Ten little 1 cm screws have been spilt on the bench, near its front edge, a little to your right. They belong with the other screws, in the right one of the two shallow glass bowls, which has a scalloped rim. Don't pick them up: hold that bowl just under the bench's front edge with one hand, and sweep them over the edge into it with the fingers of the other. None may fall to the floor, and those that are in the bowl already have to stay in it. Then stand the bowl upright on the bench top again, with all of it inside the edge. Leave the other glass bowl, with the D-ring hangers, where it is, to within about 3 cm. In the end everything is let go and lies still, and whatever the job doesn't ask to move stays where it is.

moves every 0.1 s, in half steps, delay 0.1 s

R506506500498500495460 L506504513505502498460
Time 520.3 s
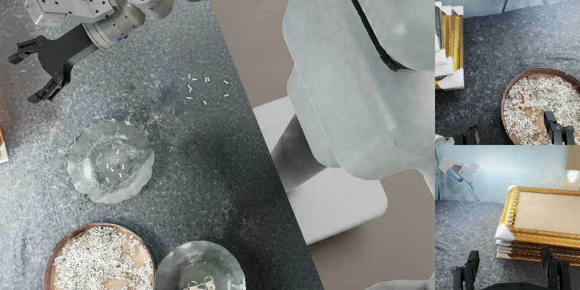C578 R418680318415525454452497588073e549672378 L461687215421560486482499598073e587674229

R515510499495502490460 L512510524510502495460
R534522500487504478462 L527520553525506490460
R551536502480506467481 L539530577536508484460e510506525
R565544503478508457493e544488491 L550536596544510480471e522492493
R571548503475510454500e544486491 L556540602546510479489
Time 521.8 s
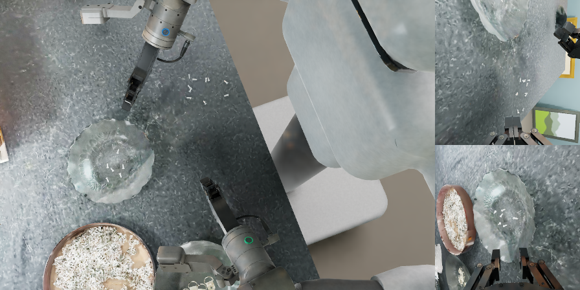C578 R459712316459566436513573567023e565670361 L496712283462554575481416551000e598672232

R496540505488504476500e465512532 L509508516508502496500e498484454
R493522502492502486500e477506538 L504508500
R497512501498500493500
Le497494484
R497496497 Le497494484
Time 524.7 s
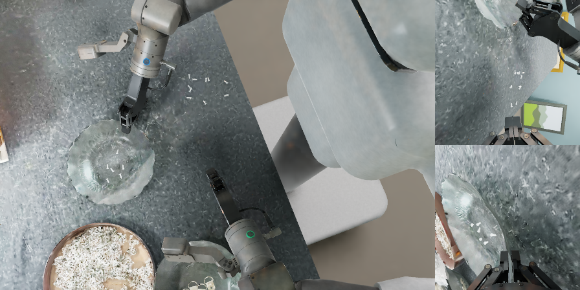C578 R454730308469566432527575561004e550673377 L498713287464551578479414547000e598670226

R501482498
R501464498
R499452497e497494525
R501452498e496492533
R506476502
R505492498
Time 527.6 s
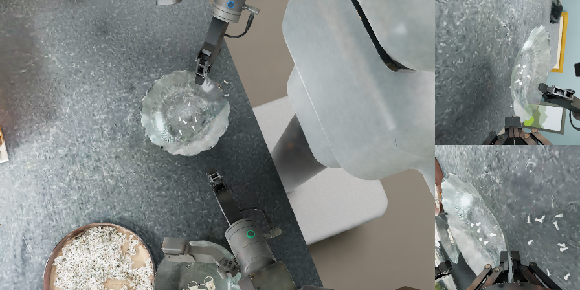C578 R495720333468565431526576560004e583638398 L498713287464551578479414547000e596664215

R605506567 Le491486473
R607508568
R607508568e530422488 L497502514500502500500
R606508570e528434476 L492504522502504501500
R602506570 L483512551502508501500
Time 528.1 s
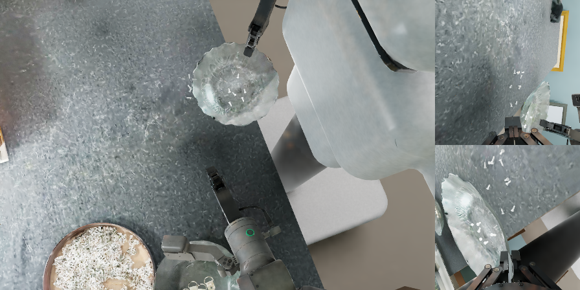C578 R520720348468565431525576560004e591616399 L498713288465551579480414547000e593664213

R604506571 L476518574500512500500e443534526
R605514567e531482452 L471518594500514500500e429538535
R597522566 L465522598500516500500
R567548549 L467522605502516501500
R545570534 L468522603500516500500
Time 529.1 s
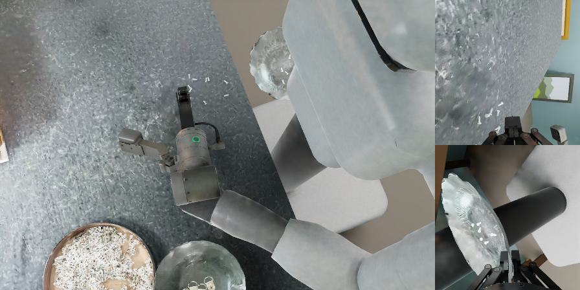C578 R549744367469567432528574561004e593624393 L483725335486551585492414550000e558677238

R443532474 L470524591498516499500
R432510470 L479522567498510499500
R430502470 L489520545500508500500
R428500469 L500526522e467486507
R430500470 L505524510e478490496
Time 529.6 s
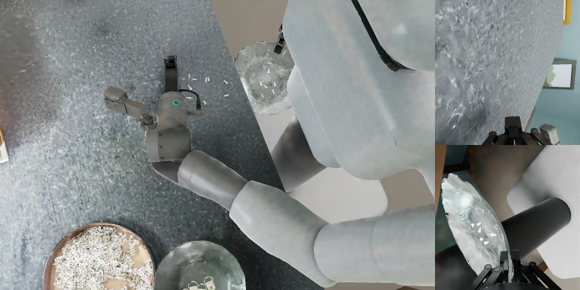C578 R536750361470567432528574561004e589634393 L478730352495550586497413550000e541673249

R442498474 L508526501
R454500481 L509524499
R474500490 L504514500
R484500496e493502506 L502504501
R494502500e495500509 L502504501
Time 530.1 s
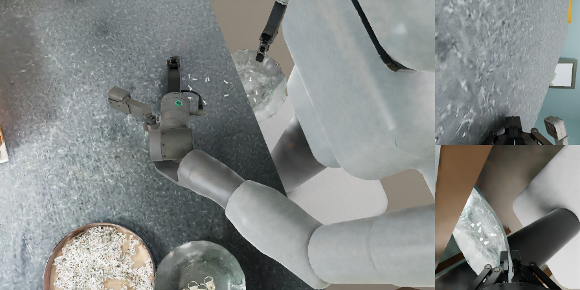C578 R526750356469566432527575561004e588638392 L479734353495550586497413550000e539672249

L502504501
L502504501
L502504501
L502504501
L503504499
L503504499
hold
L515502501
L526500504
L543498505
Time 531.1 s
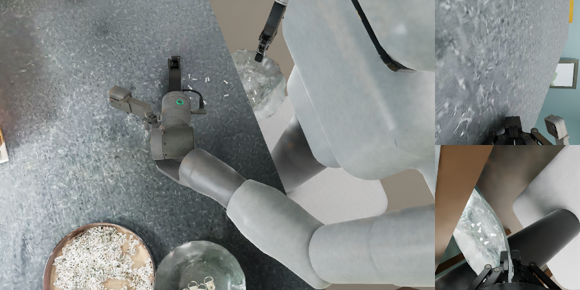C578 R526750356469566432527575561004e587637393 L480734353495551586498414551000e540672249

L550498504
L554500505
L552500504
L552498503e531508475
Re496496511 L552500503e529506475
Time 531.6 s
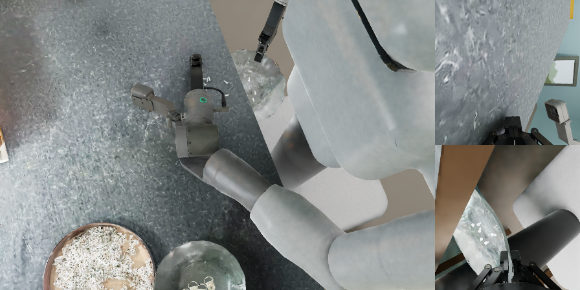C578 R526750356469566432527575561004e587638393 L491734354495551586497414551000e549676245

Re496496511 L554500503
R504500500 L556500504
R506500500 L554500503
R506500502 L552500503
R504500501 L548500503
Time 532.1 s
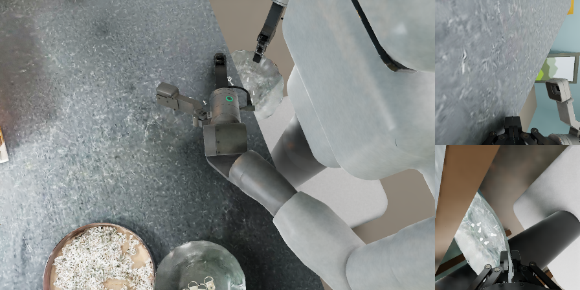C578 R525750356468566432527575560004e586637394 L504734355495551586498414551000e557677241

R504498501 L546500502
R506498502 L542500503
R506500502 L540500502
R506500502 L522480500
R506500502 L503460497
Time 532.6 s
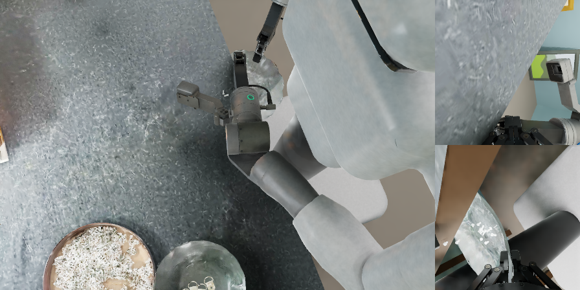C578 R525750356468566432527575560004e586637394 L514733356495551586497414551000e562678238

R506500502 L463462490
R506500502 L434478482
R507498494 L404492472
R509498488 L391494472
R514498480 L385496470
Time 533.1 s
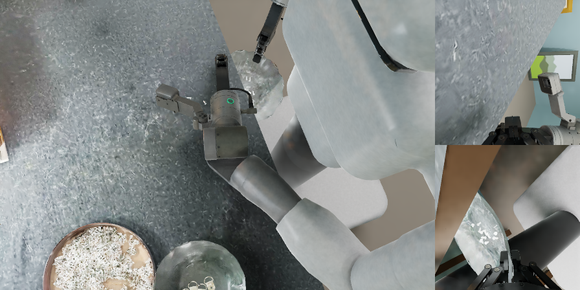C578 R525750355468566432527575560004e587637394 L501729351496551586497414551000e556676238

R517500477 L387496470
R519500479e504490501 L409500474
R515500482e502490505 L427500479
R514500492 L461510490
R509498499 L482516496
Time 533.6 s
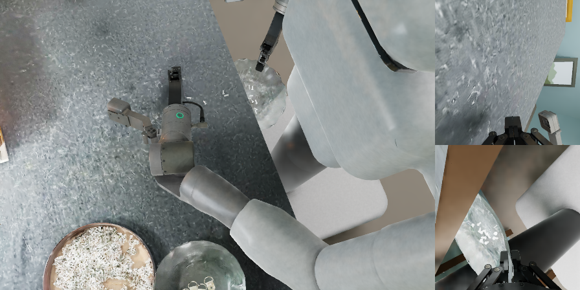C578 R527750350468566432527575560004e587637393 L479730345495551586497414551000e541672241

R507498503 L502522501
R507498503 L506520502
R507498503 L524508505
R507500503 L541500505e524508477
R506500502 L554500505e532510471
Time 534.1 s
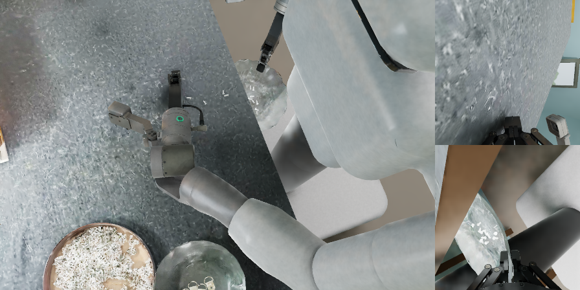C578 R527750350469566432527575560004e588636393 L481734345495551586497414551000e541672241

L554500503
Re496496511 L558500505
Re496496511 L556500504
R506500500 L556500504
R504500500 L556500504
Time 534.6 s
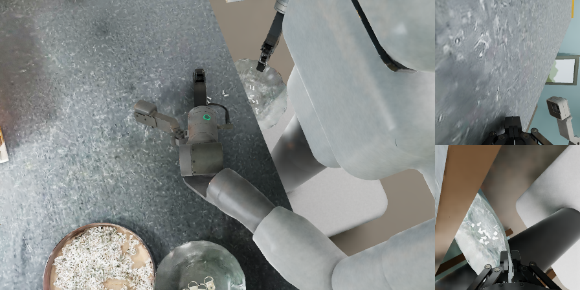C578 R527750350468566432527575560004e587636395 L493734346495551586498414551000e550674236

L556500504
L557500502
L557500502
L556500504
L552500503
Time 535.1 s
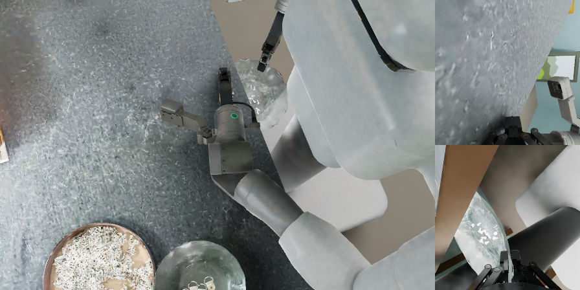C578 R528750350469566432527575560004e587636395 L506734347495551586498414551000e559676232

L548500503
L544500502
L542500503
L525478497e530500494
L507456492e527500491
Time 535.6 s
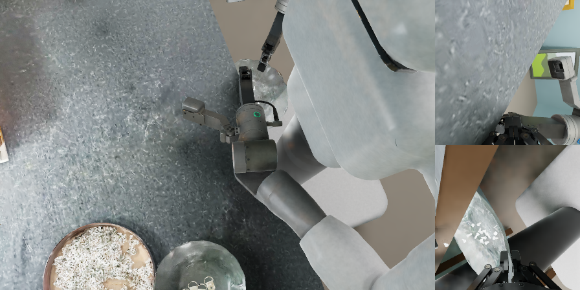C578 R528750350469566432527575560004e587636395 L517733347495551586498414551000e566676229

L477454459502492501500
L460468425502488501500
L451482398500488500500
L445478392499486502500
L442478388499486502500
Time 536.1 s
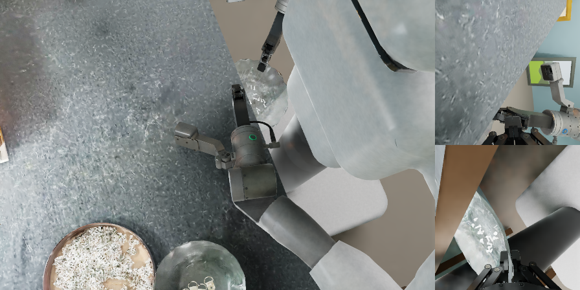C578 R528750350469566432527575560004e587636395 L510726331489551585493414550000e571672220

L443478389499486502500
L444480393499486502500
L448480399501488503500
L461484428499492502500e512484479
L473490452500494500500e510492491
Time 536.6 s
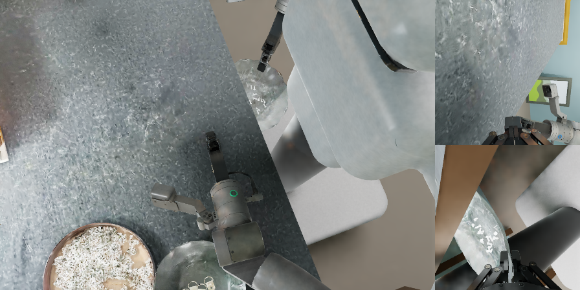C578 R528750350469566432527575560004e587636395 L497721305479551583488414550000e573665208

L490492481
L498498493
hold
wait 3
R512500509
R522500517
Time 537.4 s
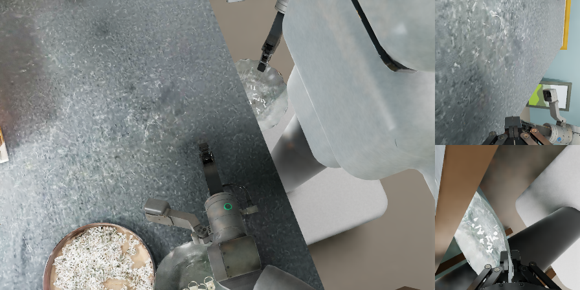C578 R528750350469566432527575560004e587635395 L494721301478551583487414549000e574664207

R543504533
R557502547
R565504554
R563504554
R558490550
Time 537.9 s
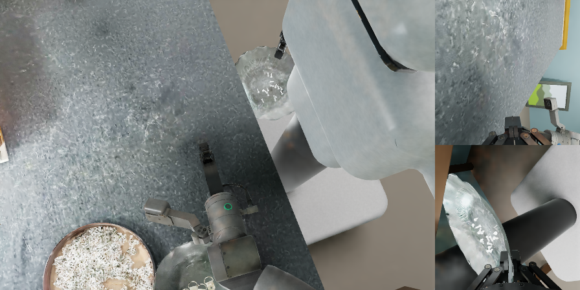C578 R539750359468566431527576560004e588630397 L494720301478551583487414549000e574664207

R556478549
R534450534
R516426521
R500414513
R500414511e527428478
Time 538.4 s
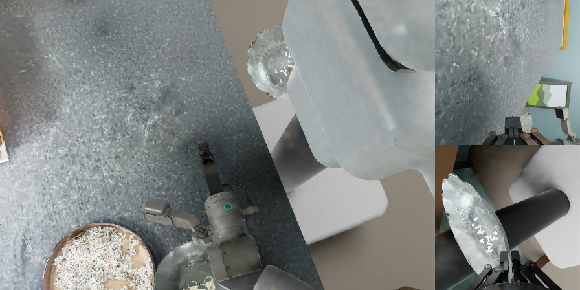C578 R547738367469566432527575560004e591619399 L494720301478551583487414549000e574664207

R476422502e526446469
R451432494
R417460482
R397484472
R381494464e500570483
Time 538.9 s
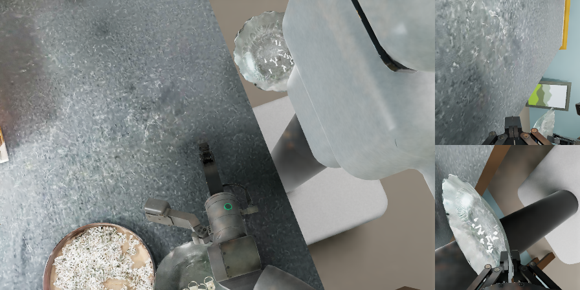C578 R537723365470567432529574561004e595610395 L494720301478551583487414549000e574664207

R375496462e497588480
R373498463500502506497
R374496461498500506497
R374496459498500506497
R374496461498500506497e449590511
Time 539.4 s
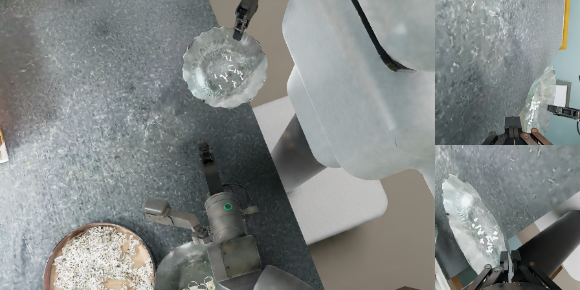C578 R510723357471568433530573561004e591629392 L494720301478551583487414549000e574664207

R393502466497500507497e447568523
R421512472
R454524485
R472528489e468512529
R489528496e475494538
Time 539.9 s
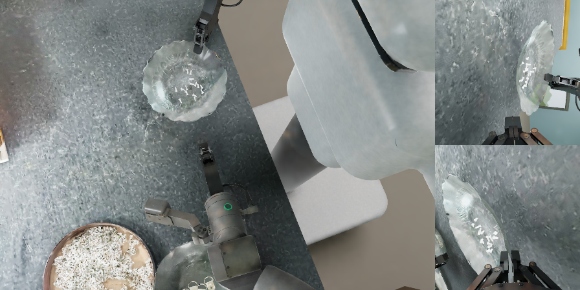C578 R491727351469566432527575561004e581644394 L494720301478551583487414549000e574664207

R499518497
R500510500
R497504501
R497502501
R497502503
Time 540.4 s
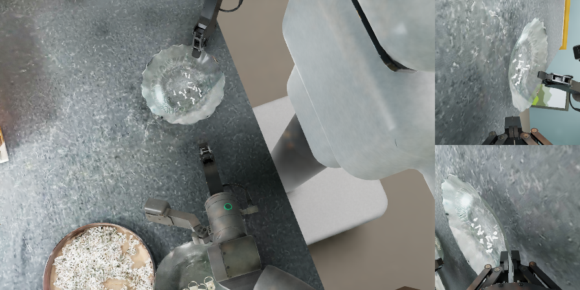C578 R490730350469566431527575560004e578644399 L494720301478551583487414549000e574664207

R497502503
R497502501
R497502501
R497502503
R497502503
R497502501
R497502501
R497502503
R497502503
R497502501
R496502500
R497502503
R497502503
R497502501
R497502501
R497502503
R497502503
R497502501
R496502500
R495502502
R497502501
R497502501502502501519
R497502503502502501519
R497502501500500500514
R497502501
R499502504
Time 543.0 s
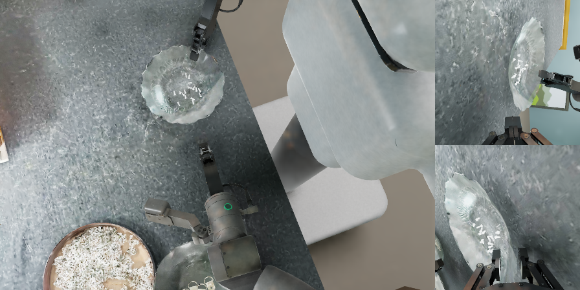C578 R490730350469566432527575560021e579643399 L494720301478551583487414549000e574664207

R497502503
R497502503
R502494511 L500500500500500500540
R505484521 L500500500500500500540
R514470537 L500500500500500500534
R520460548e509436540 L500500500500500500514
R523450552503500499522e509422544
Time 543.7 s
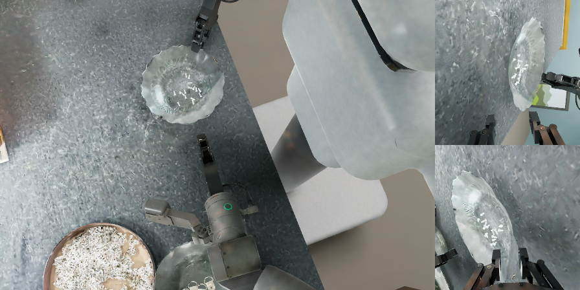C578 R491724354468565431527576559021e580639401 L494720301478551583487414549041e574664207

R527442548505498498522
R518452537503500499514
R512468526
R507488515
R504498508e497486507
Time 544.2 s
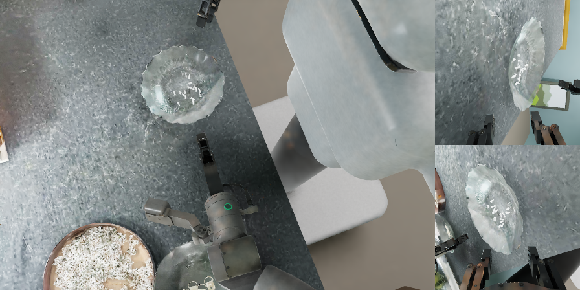C578 R495713362469566431527575560043e583626406 L494720301478551583487414549043e574664207

R500502504e497490507
R503502503
R500502504
R500504504
R500504504
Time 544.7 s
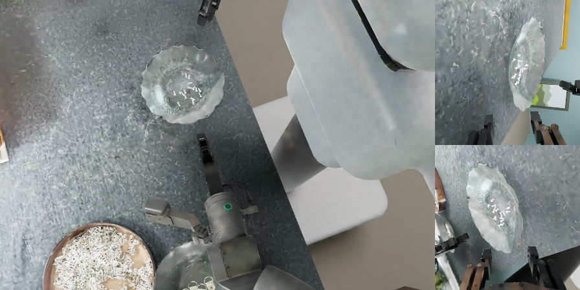C578 R495712362469566431527576560043e582624407 L494720301478551583487414549043e574664207

R500504504
R500504504
R500502504
hold
hold
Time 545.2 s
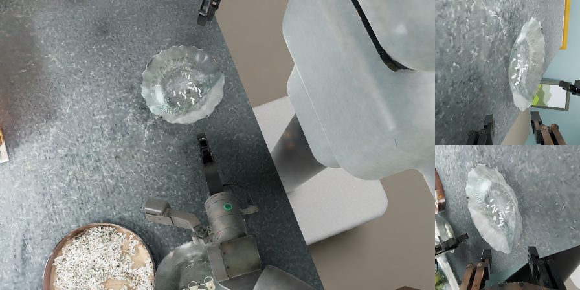C578 R495712363469566431527575560043e582624407 L494720301478551583487414549043e574664207

hold
hold
hold
hold
hold
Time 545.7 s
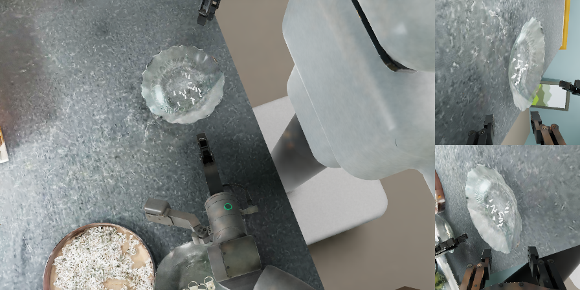C578 R495713363469566432527575560043e582624407 L494720301478551583487414549043e574664207

done
